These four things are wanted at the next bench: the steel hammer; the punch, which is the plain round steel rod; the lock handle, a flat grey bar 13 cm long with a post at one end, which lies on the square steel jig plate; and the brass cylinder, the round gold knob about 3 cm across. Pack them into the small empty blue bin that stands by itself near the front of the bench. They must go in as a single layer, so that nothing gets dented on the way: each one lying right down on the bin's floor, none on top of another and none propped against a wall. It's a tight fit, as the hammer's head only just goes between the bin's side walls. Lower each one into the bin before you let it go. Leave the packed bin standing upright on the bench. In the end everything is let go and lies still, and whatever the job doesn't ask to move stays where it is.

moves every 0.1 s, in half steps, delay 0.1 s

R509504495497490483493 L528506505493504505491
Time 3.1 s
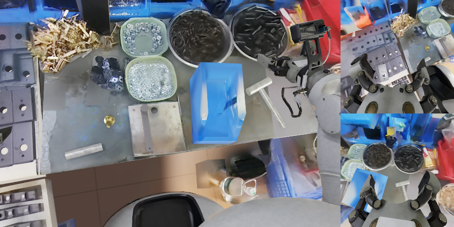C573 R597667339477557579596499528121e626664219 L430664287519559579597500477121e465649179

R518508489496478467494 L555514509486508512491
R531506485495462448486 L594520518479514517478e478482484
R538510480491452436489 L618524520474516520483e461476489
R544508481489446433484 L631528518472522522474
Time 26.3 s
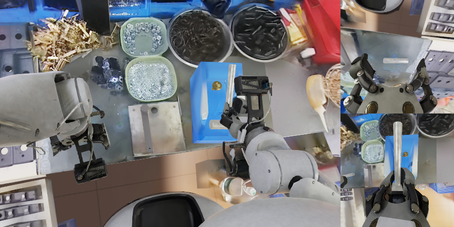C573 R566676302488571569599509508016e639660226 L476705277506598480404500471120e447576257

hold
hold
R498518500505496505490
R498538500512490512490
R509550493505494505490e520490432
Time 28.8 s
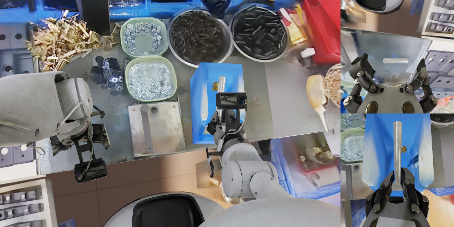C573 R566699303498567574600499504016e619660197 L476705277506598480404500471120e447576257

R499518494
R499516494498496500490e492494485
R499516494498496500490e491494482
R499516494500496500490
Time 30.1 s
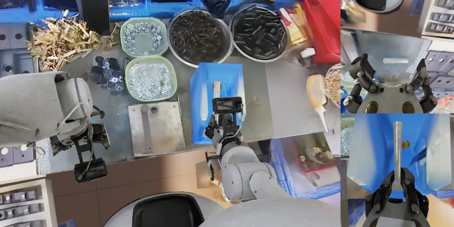C573 R566704302494568573600499509016e620659195 L476705278506598479404500471120e447576257

L482502558
L482500558
L486500544
L490500533
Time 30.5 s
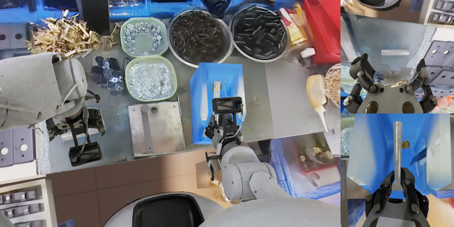C573 R566704302494568573600499509016e620659195 L473705287506598479404500472120e450577260

L497502516
L499500508
hold
hold
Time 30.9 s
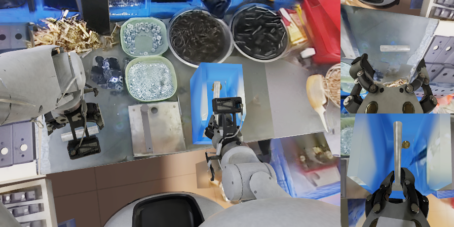C573 R566704302494568573600499509016e620659195 L472705290506598480404500472120e451579261

R500500500500500500508 L500512502
L502526502
R498500500 L502538502
L502542502
L500540500
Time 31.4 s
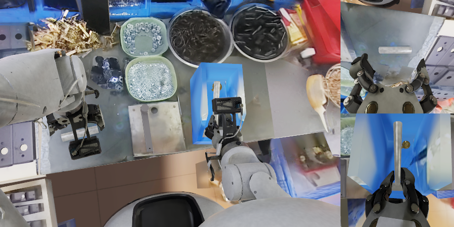C573 R566704301494568573600499509016e620659195 L472710291506598480404500472120e452582262

L500538500
R498502500500502500514 L502528500
L502522500
R498504498498500500496 L502514502
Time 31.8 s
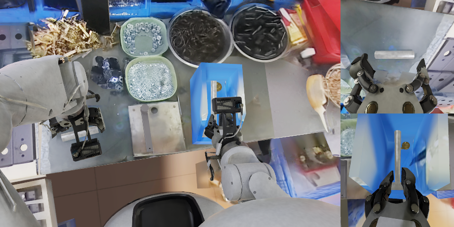C573 R566703302494567574600499509024e620659195 L472717290506598480404500472120e454588264

R501504496498500500489 L500508502
R500502498500500500495 L502504502
hold
R500504498500500500507 L502500502500500500460
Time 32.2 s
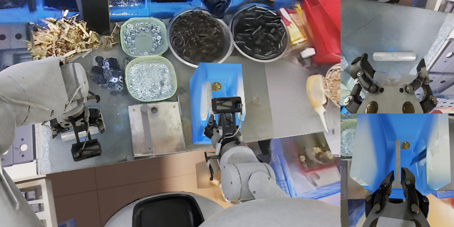C573 R565704302494567574600499509018e620659195 L472719290506598479404500472120e454589264

R501504496498500500507 L500500502502500500460
R502488498 L500500502502500500460
R502472500 L500500500500500500460
R500450502 L500500500500500500460
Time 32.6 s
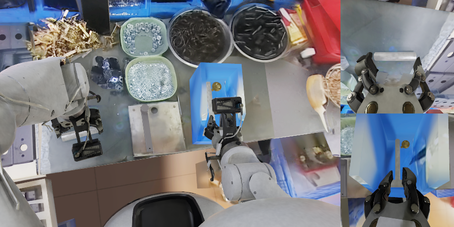C573 R566703301495568573600498509025e620659195 L472719291506598480404500472102e454589264

R498438502 L498500500500500500460
R497418504
R495402503500498502500
R514392513498498502500
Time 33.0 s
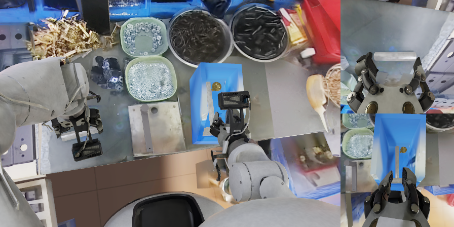C573 R566690301495569572600498509025e619659196 L472719291506598480404500472102e454589264

R534386524497498504500
R576422543498500502500e480508521
R604458554e495506517
R621486553496504501500
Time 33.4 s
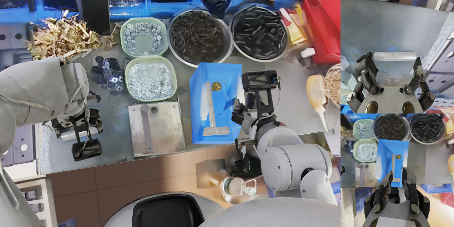C573 R575673306492572569599499513025e616661201 L472719291506598480404500472102e454589264

R624492556
R628490558498504498500
R626492556496502497500
R626492558496502497500
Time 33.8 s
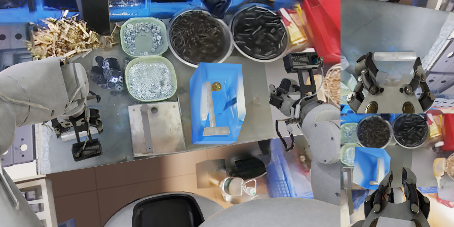C573 R598672316490574566599501514025e621662207 L472719291506598480404500472102e454589264

R628492556496502497500
R608492547
R589494539498502498500
R558496526e565484525
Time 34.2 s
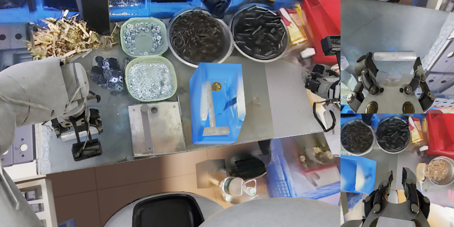C573 R620671325490576564599501514025e629663217 L472719291506598480404500472102e454589264

R543496520e569480514
R525500508
R510500502
hold
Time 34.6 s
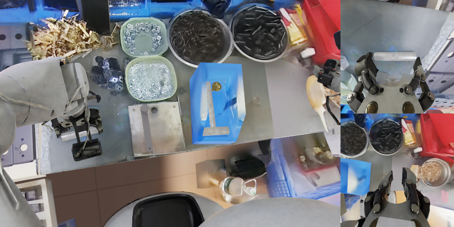C573 R627671329491577564599500514025e638660220 L472719291506598480404500472102e454589264

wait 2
L500486500
L500474500
L503442505502494500490
L505416505502486500490
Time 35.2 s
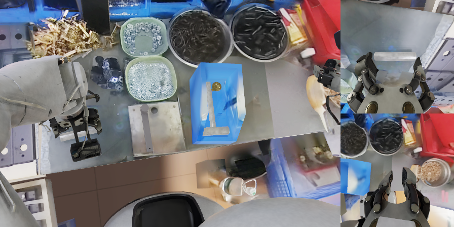C573 R627671329491577564599500514025e638660220 L472715290505598480404499471102e453586263

L515392509506474499490
L523378510508464499490
L554382515509458497490
L578394521511456498490e473460459
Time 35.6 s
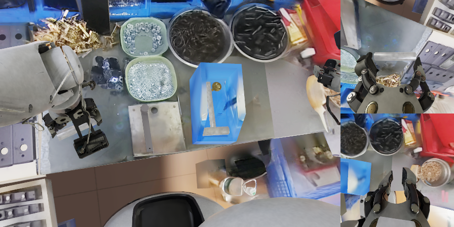C573 R627671328491577564599500514025e638660220 L474694290508598484413498450102e446572256

L606422522509458497490
L622446523507458495490
L631474518505464495490
L631490516505468495490e562492551
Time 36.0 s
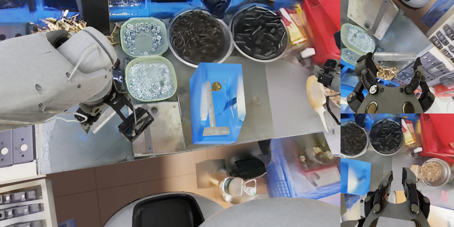C573 R627671328491577564599500514025e638660220 L494680295512599493435502424102e446569253

L633500517503468494490e577488558
L625500515502470498490
L627502518503470496490
L629502518501468496490
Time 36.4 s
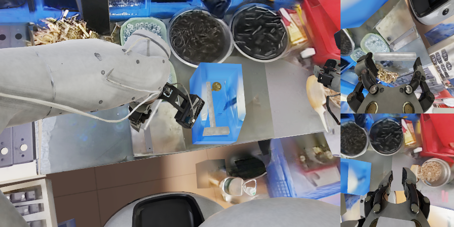C573 R627671328491577564599500514025e638660220 L520680298516599499457506410102e459568264

L629502518501468496490
L631502516503470494490e565546535
L631502514501470492490e560558530
L636502511498468489490
